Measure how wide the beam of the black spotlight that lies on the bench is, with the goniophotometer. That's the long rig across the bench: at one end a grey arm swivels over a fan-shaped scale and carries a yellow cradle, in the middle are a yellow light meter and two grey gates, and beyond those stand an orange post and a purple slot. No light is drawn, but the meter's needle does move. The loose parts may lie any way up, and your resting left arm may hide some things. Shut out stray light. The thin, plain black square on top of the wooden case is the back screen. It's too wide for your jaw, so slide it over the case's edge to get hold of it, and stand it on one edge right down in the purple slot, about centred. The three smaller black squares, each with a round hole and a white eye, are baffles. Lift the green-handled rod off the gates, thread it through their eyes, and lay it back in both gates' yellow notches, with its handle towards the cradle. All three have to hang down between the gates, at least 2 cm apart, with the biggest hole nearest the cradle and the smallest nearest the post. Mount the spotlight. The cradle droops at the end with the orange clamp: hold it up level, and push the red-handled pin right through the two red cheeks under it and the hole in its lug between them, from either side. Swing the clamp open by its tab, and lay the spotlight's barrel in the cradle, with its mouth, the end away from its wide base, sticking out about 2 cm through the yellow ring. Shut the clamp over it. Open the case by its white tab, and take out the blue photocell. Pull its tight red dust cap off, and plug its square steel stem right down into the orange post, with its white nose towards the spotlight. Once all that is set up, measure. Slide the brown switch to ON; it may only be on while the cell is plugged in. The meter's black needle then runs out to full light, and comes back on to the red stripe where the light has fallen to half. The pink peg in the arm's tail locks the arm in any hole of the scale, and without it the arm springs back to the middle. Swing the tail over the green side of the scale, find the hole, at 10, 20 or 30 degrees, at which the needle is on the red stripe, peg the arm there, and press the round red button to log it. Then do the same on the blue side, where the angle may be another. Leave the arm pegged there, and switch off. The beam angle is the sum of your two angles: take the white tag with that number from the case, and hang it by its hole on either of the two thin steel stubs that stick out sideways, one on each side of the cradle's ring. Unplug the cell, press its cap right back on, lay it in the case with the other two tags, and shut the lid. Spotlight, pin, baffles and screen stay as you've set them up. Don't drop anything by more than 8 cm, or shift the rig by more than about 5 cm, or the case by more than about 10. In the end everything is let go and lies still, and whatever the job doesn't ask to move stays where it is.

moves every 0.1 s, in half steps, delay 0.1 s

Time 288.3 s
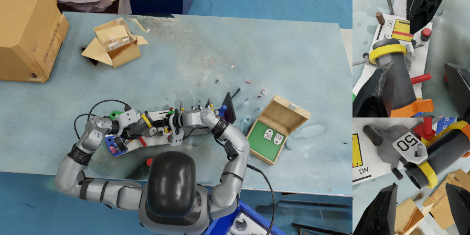C567 R484712333433572518427440466051e553682303 L469704325566572521534496406052e421675274

L493484515508494499500
L495482515508496499500
L493484515506496499500
L493484515506496499500
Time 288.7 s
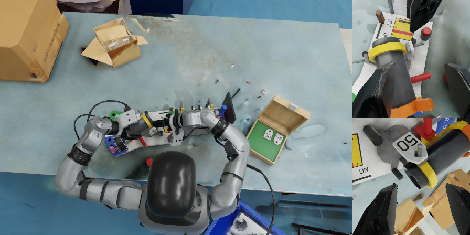C567 R484712333433572518427440466051e553682303 L469703325566572522534496406052e421675274

L493488513506496499500
L493488513506496499500
L493486515506496501500
L493484515508496499500
